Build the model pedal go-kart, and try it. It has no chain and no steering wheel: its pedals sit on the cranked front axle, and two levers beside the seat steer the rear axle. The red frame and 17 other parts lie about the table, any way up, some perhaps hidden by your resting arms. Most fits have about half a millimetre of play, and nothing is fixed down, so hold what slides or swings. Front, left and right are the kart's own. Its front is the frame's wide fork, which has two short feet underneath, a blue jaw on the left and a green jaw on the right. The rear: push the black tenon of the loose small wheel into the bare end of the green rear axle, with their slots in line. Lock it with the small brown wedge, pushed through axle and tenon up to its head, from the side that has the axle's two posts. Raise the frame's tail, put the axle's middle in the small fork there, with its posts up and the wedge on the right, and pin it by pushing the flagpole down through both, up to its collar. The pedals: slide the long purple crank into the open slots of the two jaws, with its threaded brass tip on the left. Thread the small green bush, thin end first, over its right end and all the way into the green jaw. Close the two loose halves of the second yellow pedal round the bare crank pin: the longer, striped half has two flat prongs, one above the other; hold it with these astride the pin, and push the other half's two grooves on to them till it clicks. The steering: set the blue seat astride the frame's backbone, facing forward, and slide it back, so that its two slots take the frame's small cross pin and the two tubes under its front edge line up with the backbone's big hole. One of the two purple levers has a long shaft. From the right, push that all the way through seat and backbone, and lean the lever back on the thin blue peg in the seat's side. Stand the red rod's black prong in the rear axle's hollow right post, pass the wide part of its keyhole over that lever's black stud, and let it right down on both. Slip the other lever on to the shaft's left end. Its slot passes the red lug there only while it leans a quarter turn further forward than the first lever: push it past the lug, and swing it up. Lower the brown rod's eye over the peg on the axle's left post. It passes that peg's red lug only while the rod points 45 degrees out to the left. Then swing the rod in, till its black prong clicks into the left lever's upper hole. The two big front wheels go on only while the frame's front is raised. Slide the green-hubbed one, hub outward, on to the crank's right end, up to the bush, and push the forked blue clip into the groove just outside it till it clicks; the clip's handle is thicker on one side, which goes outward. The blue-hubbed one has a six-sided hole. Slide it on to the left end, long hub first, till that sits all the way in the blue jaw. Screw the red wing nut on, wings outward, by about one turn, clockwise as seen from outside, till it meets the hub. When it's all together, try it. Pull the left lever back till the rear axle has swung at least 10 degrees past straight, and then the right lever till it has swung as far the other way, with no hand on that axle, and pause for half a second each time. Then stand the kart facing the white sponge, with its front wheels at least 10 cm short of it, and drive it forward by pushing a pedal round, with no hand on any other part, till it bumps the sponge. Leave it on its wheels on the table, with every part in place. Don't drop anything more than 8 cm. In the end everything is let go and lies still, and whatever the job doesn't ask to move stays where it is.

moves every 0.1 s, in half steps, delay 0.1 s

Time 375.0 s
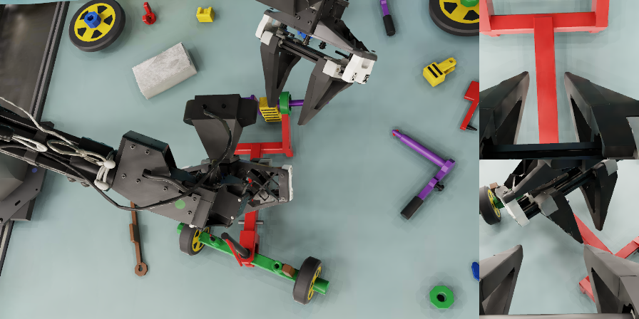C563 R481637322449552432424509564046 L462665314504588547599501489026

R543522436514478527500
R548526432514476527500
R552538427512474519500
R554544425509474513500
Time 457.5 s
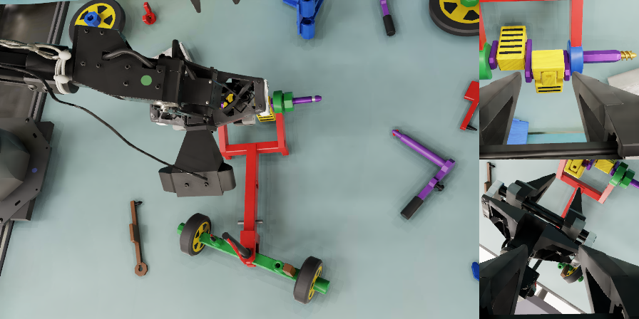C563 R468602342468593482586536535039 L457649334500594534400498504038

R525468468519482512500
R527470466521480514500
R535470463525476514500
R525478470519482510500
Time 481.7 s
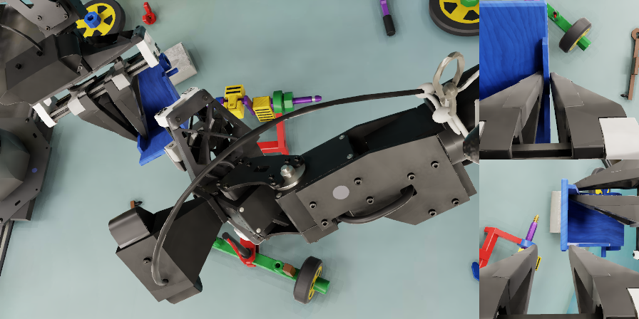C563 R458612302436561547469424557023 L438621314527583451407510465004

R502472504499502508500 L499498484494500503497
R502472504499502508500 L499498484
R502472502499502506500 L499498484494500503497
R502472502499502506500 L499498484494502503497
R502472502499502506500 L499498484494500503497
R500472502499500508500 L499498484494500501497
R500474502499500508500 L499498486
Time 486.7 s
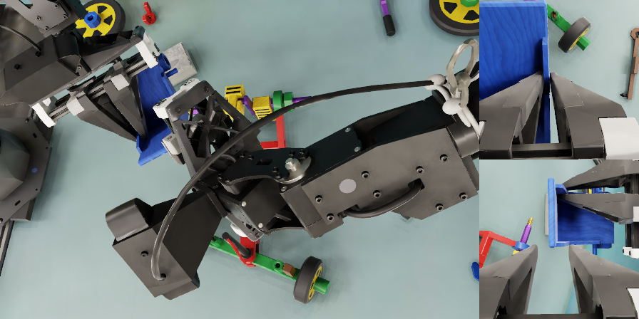C563 R458609302434558547473423558023 L438621314527583451407510465004

R478528524500500498500 L501498488494500501497
R478530520 L501498488494500501497
R479528518 L501498488494500503497
R487524511 L501498488494500503497
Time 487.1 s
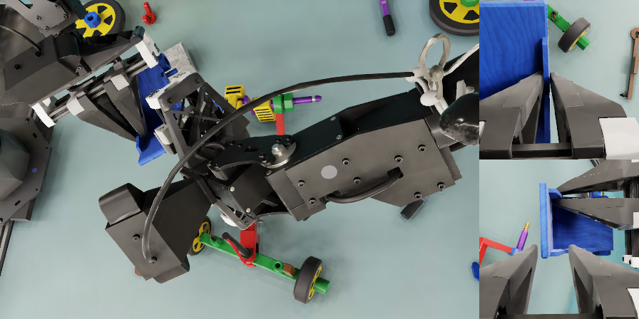C563 R454611306433558546473423558023 L438621314527583451407510465004

R489520509 L501498486494500501497
R487520509 L501498488494500501497
R485522511 L501498488
R487520513 L501498486494500503497
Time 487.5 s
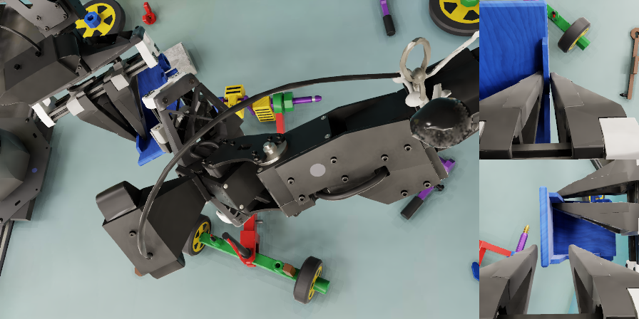C563 R453613307433558546473423558023 L438621314527583451407510465004

R491520511 L501498486494500503497
R491518507 L501498488494500501497
R491518507 L501498488494500501497
R493516507 L501500488494500503497
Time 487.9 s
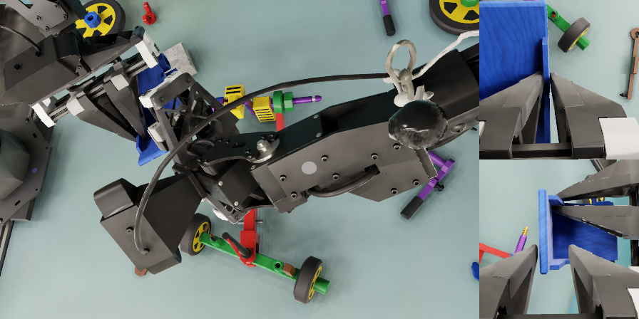C563 R451614308433558546473423558023 L438621314527583451407510465004

R495514506 L501498486494500503497
R496512504 L501498488494500503497
R496512504 L501498488494500501497
R498510504 L501498488
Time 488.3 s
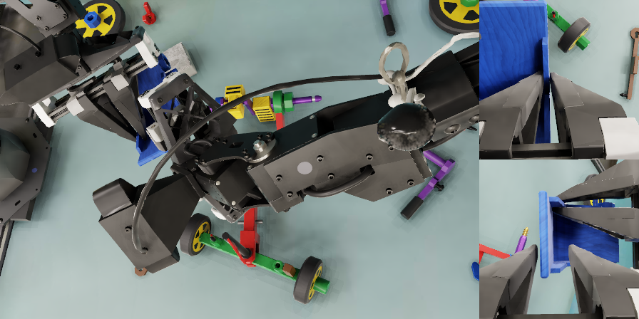C563 R451614308433558546473423558023 L438621314527583451407510465004

R498508502 L501498486494500501497
R498508502 L501498486494500503497
R498508502 L501498488494500503497
R498508502 L499498488494500503497
R498508502 L501498488494500501497
R498506502 L501498488494500501497
R500504502 L501498486494500501497
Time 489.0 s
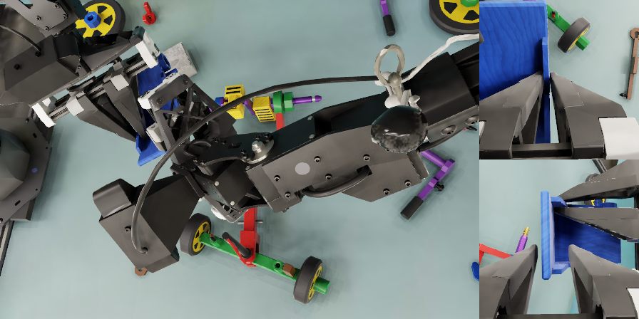C563 R451615309434559546472423558023 L438621314527583451407510465004

L501498486494500501497
L501498486494500503497
R500502500500500500478 L499498488494500503497
R500502500500500500478 L501498488494500501497
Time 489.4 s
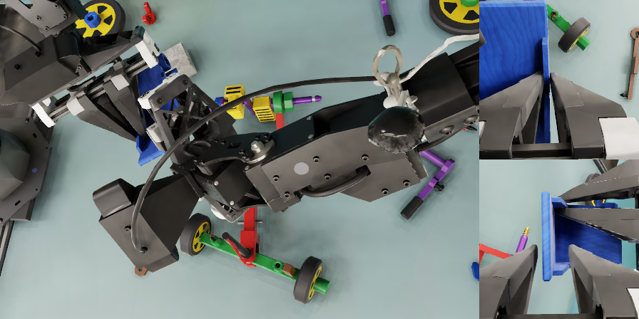C563 R450615309434559546472423558017 L438621314527583451407510465004

R500502500500500500490 L501498488494500501497
L501498488494500501497
L501498488494500501497
L501498486494500501497
L501498486494500501497
L503500486494500503497
L503500488494500503497
L501498488494500501497
L503498488494500501497
L503498488494500501497
L501498486494500501497
L501498486494500501497
L503500486494500503497
L501500488494500503514
L503500488494500501511
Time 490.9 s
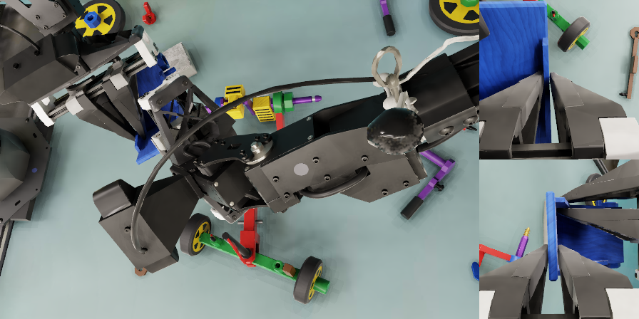C563 R450616308433559546473423558006 L438621314527583451407510465005

L501496494496500500508
L498492500
L498488498
L498484500
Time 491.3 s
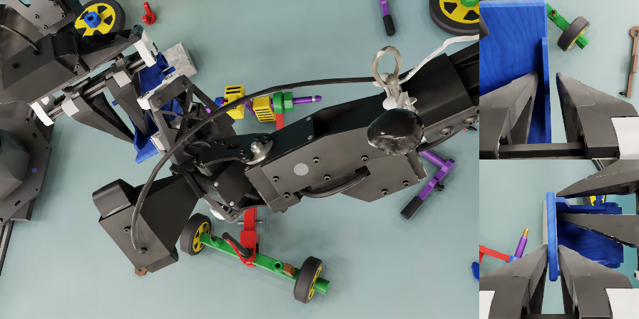C563 R450615309433558546473423558006 L437621314527583452407510466014

L498478504
L499472506
L499468508
L497468510
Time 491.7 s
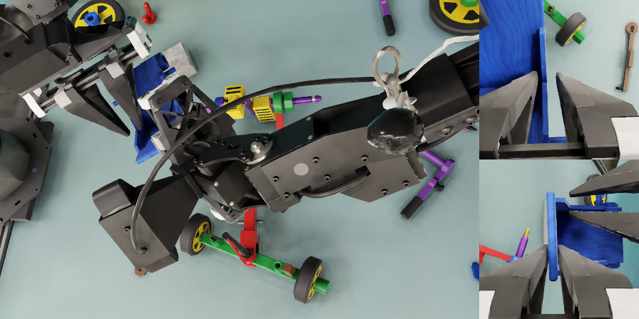C563 R450616308433559546473423558006 L436619316526584452407509466014

L500474502
L504484498
L505488494
L505490494
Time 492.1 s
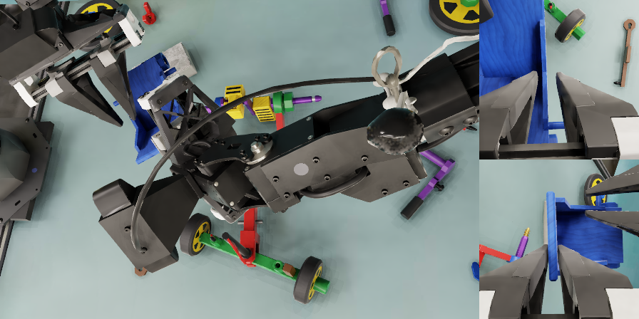C563 R450616308433559546473423558006 L435616318526583452407509466014

L505492494
L505492494
L505492494
L505492494
L505492494
L505492494
L505494494
L504496496
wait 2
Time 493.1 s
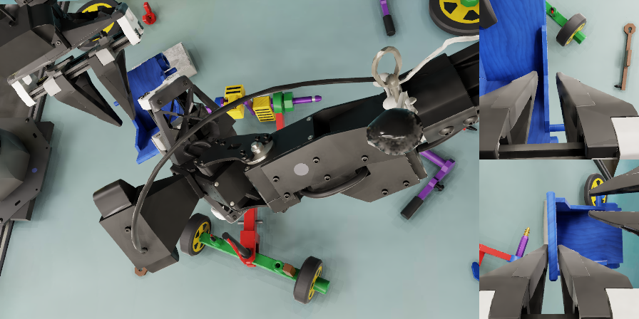C563 R450616309434559546472423558006 L436615317527583450407510465014

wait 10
L497486510
R500498500 L492470519
L493454539503496486500
L498444548506492473500
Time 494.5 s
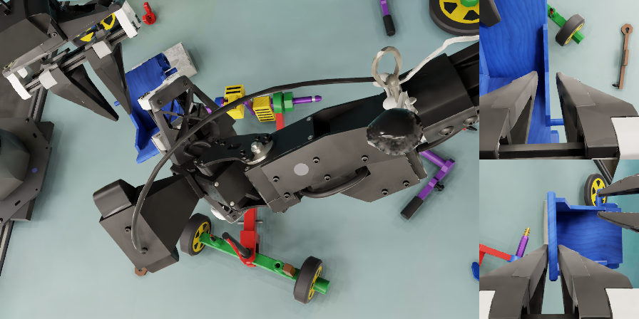C563 R450616309434559546472423558006 L435612319527582450407509465014

R511486491 L503434554511490463505
R523476482 L505432556513488461505
R517468464491498509496 L501434556515488459507
R507470445481494516496 L499434556516486458505
